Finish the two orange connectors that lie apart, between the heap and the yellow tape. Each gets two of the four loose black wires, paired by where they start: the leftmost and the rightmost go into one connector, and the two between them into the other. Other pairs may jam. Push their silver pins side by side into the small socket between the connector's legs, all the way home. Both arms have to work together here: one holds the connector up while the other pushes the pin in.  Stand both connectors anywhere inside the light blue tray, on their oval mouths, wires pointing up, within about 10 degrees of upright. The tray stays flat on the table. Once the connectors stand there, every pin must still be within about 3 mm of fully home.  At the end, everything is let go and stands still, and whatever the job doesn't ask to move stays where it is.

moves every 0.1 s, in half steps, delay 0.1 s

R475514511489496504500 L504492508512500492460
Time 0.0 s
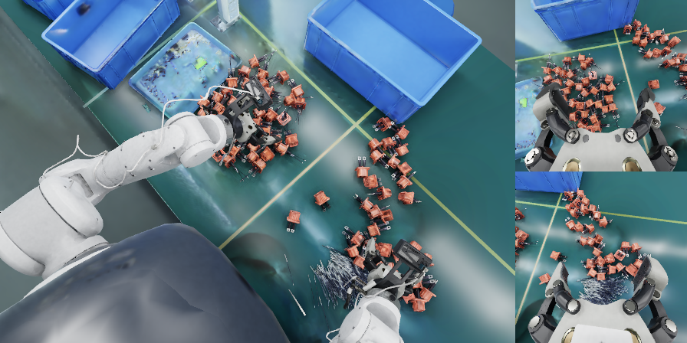C576 R589714251549555568580503440121e512706153 L512704336571553546554499416120e395692286

R449530520478490510500 L507484519523498485460
R455520522484490510500 L504494511516500490460
R459518523484492507500 L502494510516500490473
R448528524478490510500 L504486517524498484485
R455522525485490508500 L502496510517500489495
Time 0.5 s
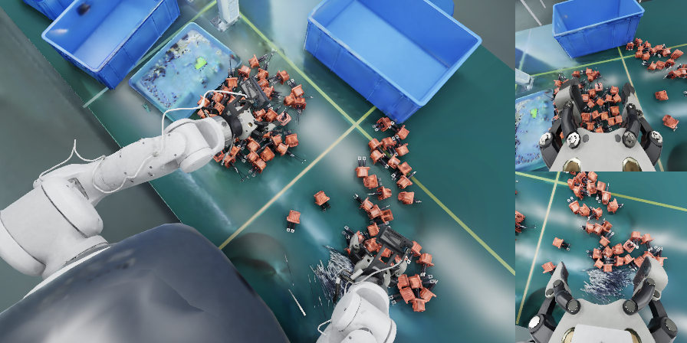C576 R579720254540569560583500445120e516706157 L514698340576535555556508417065e393692283

R458520522484492507460e533496520 L502498507516502490500
R447530523475490511460e539496528 L504486511524502487500
R458520522481490507460 L502496507518500491500
R459520523484490507470 L500496506518502491500
R448528524478490510482 L502484507524504487500
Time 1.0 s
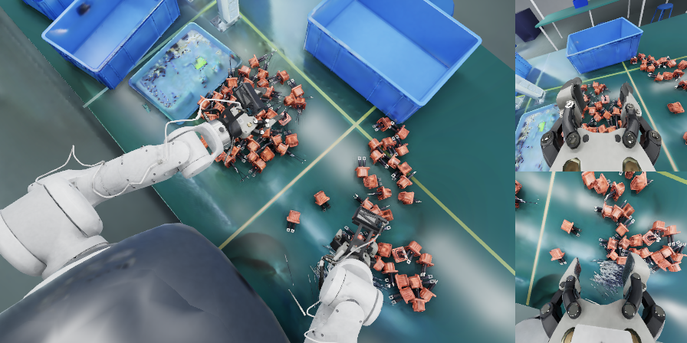C576 R566727260528581551587500452073e525704164 L515695342580515558556517419063e390691280

R470524511479488503492e649424497 L499494504518502491500
R477520512479488500500 L499496502518504491500
R452528523476490506500 L499486502525506489500
R467520517482490503500e565444550 L499496502518504494500
R470518517482490503500 L498496499518506491500
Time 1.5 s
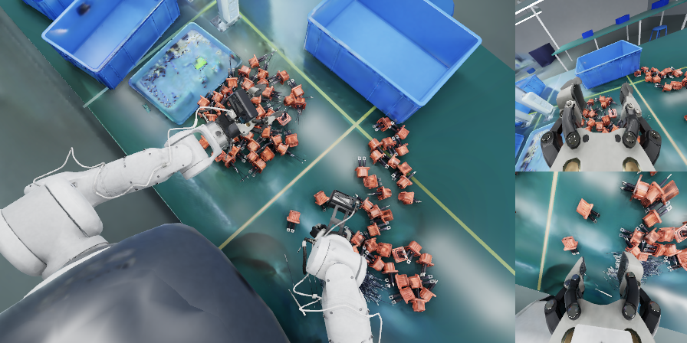C576 R553734264516592537591500459060e554688169 L515690343582495556556527421063e388691279

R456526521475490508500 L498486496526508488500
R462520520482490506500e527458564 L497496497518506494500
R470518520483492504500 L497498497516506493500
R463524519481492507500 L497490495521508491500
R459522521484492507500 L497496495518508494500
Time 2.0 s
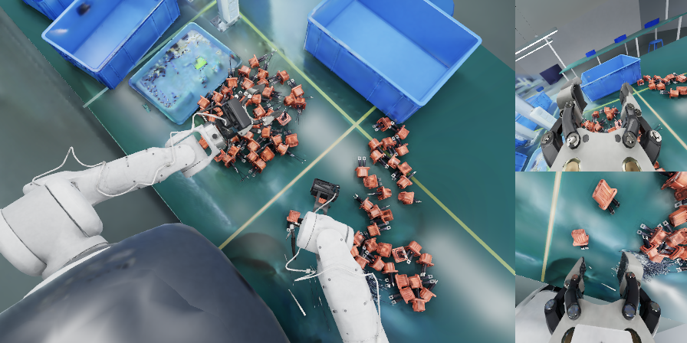C576 R543740268507597521594500467060e561679183 L514687341584477548554536424063e388690279

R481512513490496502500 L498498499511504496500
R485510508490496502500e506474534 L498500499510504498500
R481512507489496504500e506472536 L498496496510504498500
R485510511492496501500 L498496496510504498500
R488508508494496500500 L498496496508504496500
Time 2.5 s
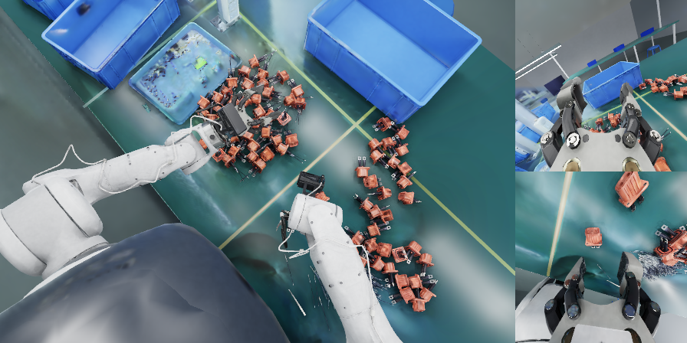C576 R536743271502599511596501471060e561674194 L513686340585469542552542426063e388690280

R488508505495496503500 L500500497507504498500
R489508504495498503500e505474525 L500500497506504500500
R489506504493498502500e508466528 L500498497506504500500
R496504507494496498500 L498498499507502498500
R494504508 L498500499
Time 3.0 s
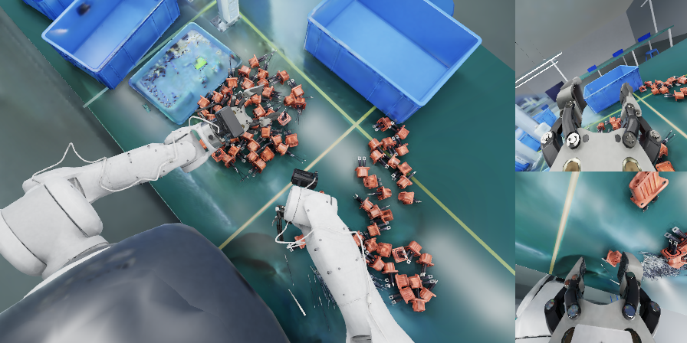C576 R532745272500600506596502473060e561670200 L513685339586464537550545426063e388690281

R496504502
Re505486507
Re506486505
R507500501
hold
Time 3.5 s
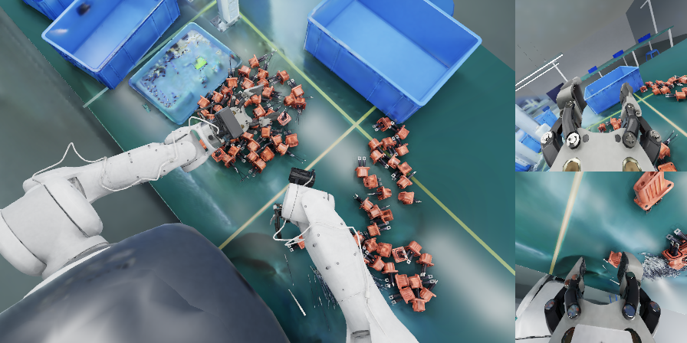C576 R532746273500600505597501474060e561669202 L513685339586464536550546427063e388690282

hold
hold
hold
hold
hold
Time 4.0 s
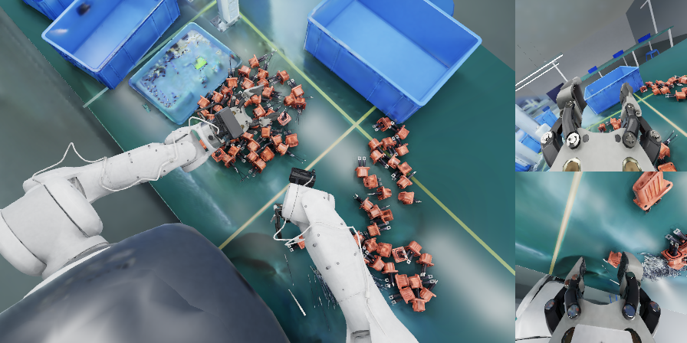C576 R531746273500600505597502474060e561668202 L513685339586464536550546427063e388690281

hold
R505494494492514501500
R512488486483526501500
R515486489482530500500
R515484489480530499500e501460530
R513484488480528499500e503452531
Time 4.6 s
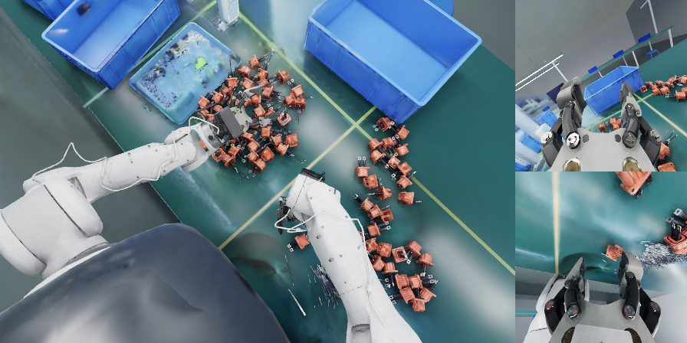C576 R533744269498600493590498457060e560666205 L513685339586464536550546427063e388690281

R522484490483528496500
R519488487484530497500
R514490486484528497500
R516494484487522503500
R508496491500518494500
